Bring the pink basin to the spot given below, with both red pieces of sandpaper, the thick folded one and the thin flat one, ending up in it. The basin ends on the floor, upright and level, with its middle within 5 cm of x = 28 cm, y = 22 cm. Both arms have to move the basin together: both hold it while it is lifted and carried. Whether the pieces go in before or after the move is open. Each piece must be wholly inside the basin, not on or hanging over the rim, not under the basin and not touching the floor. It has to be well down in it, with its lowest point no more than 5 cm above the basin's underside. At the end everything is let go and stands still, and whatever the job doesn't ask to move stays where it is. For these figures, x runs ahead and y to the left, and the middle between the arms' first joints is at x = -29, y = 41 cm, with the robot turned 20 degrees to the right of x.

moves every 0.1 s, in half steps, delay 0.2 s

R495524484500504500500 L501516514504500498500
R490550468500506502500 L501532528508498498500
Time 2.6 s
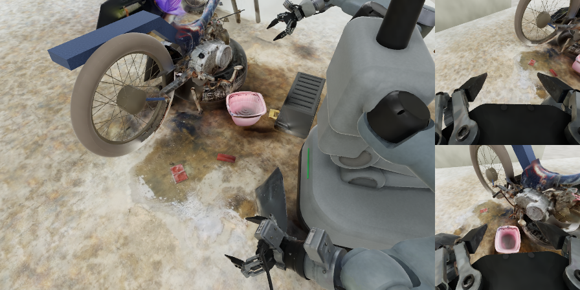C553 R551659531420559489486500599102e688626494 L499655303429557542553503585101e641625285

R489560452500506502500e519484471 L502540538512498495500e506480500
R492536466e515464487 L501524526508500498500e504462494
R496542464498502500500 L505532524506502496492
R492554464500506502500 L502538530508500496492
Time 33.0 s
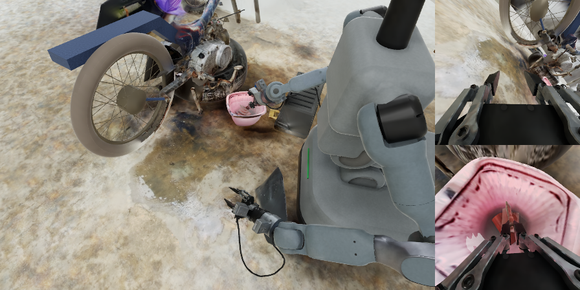C553 R538770524469583545580498560009e647673497 L500737371436534569535433566052e620662293

R500502500500500500516
R502502498500500500505
hold
hold
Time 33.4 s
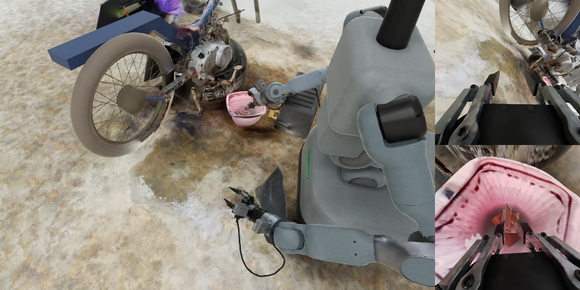C553 R538770525468583546580497560027e647673496 L500737371436534569535433566052e620662293

hold
R501474488
R501446476
R496428468498498500500
R496426468
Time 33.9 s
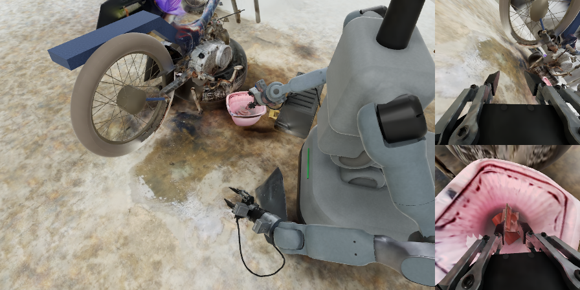C553 R538767523469583546580497559027e648673496 L500737371436534569535433566052e620662293

R496424468498498500500
R496426466
R495454482e507504488
R498484494e503506488
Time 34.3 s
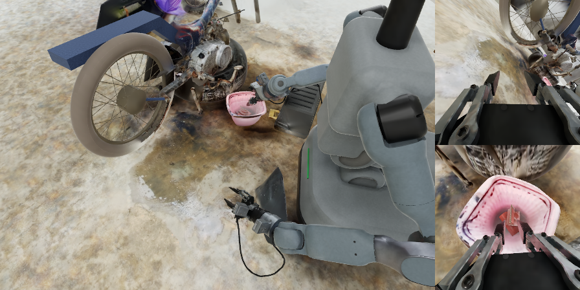C553 R538753517470584545580497560027e650671496 L500737371436534569535433566052e620662293

R502500498
hold
hold
R508494498494502500500 L507500528502502494500
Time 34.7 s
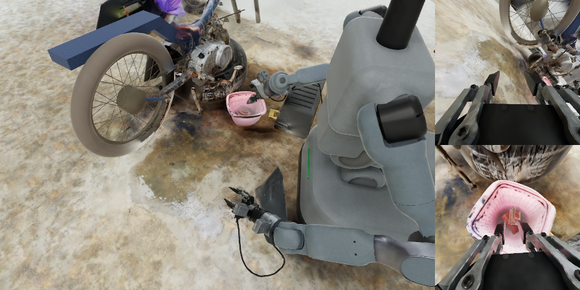C553 R538749516469584545580497560027e652671495 L500737371436534569535433566052e620662294

R518488493488502503500 L517502557501504488500
R522484495488504505500 L520496577501506488500
R518490499492502502500 L513494555502506494500
R516490497492502502500 L513494555502506492500
R520488495488504505500 L515502563501504488500
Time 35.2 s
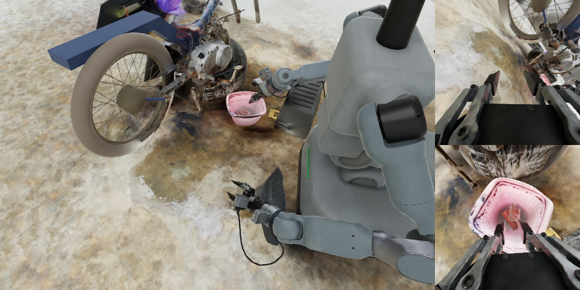C553 R541747514468586539581503559027e655669495 L504738381440539570532431565052e620664296

R522486493488504505500 L518494579503506490500
R518490499492502502500 L513496555502504492500
R516490499492502502500 L511496554502504492500
R518490499490504503500 L515498563501506490500
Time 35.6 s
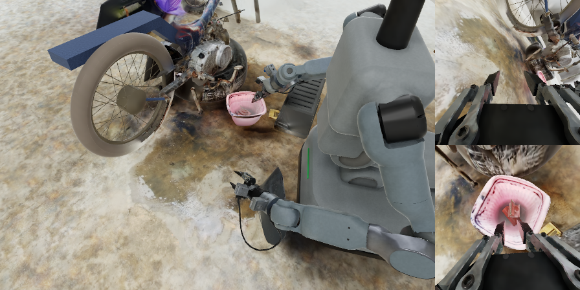C553 R544745513467588534582509557027e660666495 L507740392446543572528428564052e620667298

R520490497488504505500 L518496575503506490500
R516492499492502504500 L511494554502504492500
R518496505492502502500e518474509 L513496553502504492500
R518496505488502503500e519472513 L515498563501504490500
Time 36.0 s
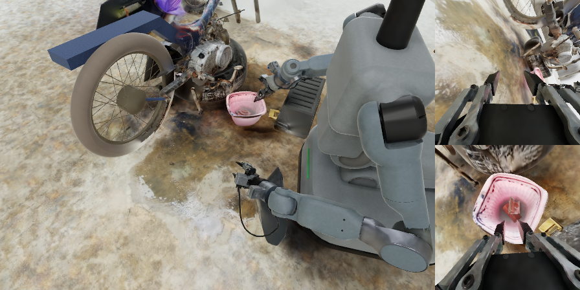C553 R547743512465589528583516554027e665662495 L510740405452546574524426562052e618672304

R521494511488504503500 L520498577501506488500
R514496507492502502500 L511494554502504492500e476514509
R513500511492502502500 L511494552502504492500e470514504
R517502511488504503500 L517502561499506490500
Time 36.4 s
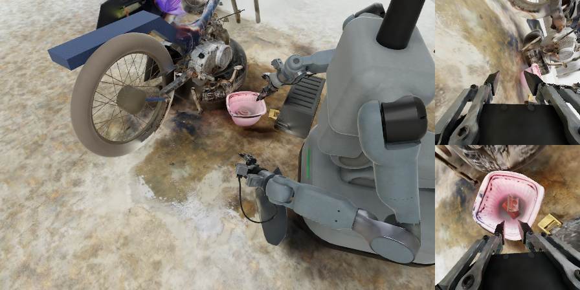C553 R550742513463591521583522551027e669657496 L514741417458550576520424561052e617676310

R521504521488504503500e517468515 L522498577503508488500
R515504515492502502500e511470519 L513498553502504492500
R517508521494504500508 L511502548500504492500e464512506
R517510519488504503508 L517504561501506490500e454516506
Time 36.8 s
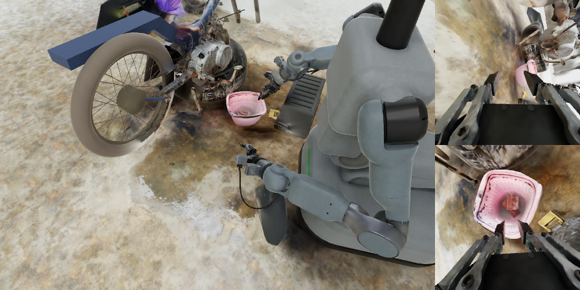C553 R552742514461591515583528548027e671654496 L517741428464552578517422560052e612680313

R518510529488504503506 L520502571501508490500
R515508525494504502500e503470524 L515504551500504492500
R513510523492504502505e502466530 L515502551500504492500e461512512
R517514523488502501500 L517504559499504488500e449514515
